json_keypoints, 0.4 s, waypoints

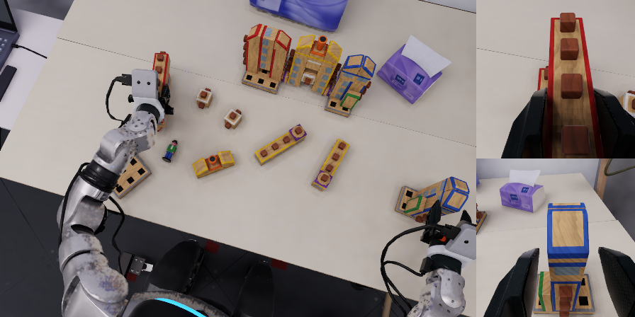R 408 -347 153, 96 3 -28, 3 -100 -1, 48. L 417 312 109, 80 32 -50, 37 -93 0, 31. Camera 137 -22 857, 26 12 -96, 43 -90 0
{"right": {"points": [292.9, -350.9, 186.3, 407.1, -313.0, 153.3, 409.2, -381.4, 152.9]}, "left": {"points": [320.1, 272.8, 168.7, 426.1, 287.8, 108.7, 406.9, 335.4, 108.8]}}

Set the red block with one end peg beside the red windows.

{"right": {"points": [293.0, -350.8, 186.2, 407.1, -312.2, 153.2, 409.3, -381.8, 152.8]}, "left": {"points": [314.0, 287.2, 162.7, 414.3, 317.6, 103.4, 406.8, 336.1, 103.5]}}
